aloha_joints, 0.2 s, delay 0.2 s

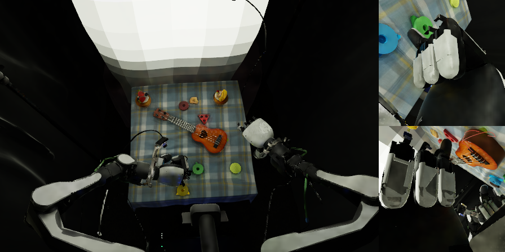R joints -55 -39 47 6 43 -73, 403 -220 67, 2 42 -91, -87 -44 -22, 93, tips 37 135 71, 40 13 87, 26 79 3, 39 82 -12, 57 74 -22. L joints 43 -54 54 83 -51 73, 341 68 51, 47 -21 -85, -46 -89 -3, 52, tips 21 -111 82, 23 -38 88, 19 -76 14, 35 -76 4, 52 -75 -7. Camera 71 33 1095, 37 -2 -93, -6 -100 -1
[0.757, -0.941, 0.945, 1.444, -0.898, 1.268, 0.55, 0.021, -0.111, 0.082, 0.023, -0.038, 0.088, 0.019, -0.076, 0.014, 0.035, -0.076, 0.004, 0.052, -0.075, -0.007, -0.958, -0.673, 0.823, 0.105, 0.748, -1.270, 1.00, 0.037, 0.135, 0.071, 0.040, 0.013, 0.087, 0.026, 0.079, 0.003, 0.039, 0.082, -0.012, 0.057, 0.074, -0.022]

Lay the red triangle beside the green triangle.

[0.508, -1.049, 1.031, 1.651, -0.770, 0.832, 0.39, 0.022, -0.106, 0.082, 0.023, -0.042, 0.088, 0.019, -0.076, 0.014, 0.035, -0.076, 0.004, 0.052, -0.075, -0.007, -0.958, -0.673, 0.823, 0.105, 0.748, -1.270, 1.00, 0.037, 0.135, 0.071, 0.040, 0.013, 0.087, 0.026, 0.079, 0.003, 0.039, 0.082, -0.012, 0.057, 0.074, -0.022]
